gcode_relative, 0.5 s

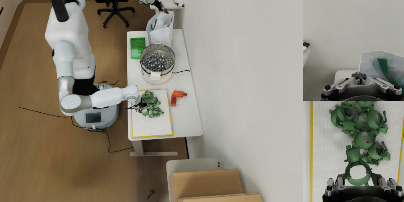R 463 -453 143, 25 -1 -97, 97 2 25, 58. L 730 433 301, 73 1 -68, -1 -100 -3, 3. Camera 469 -1011 1415, 4 45 -89, 100 -8 0

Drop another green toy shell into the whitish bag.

T1 G91 G1 X14.0 Y72.0 Z45.4 A4.1 B0.3 C-1.5 S16.4
T2 G91 G1 X0.0 Y0.0 Z0.0 A0.0 B0.0 C0.0 S0.0
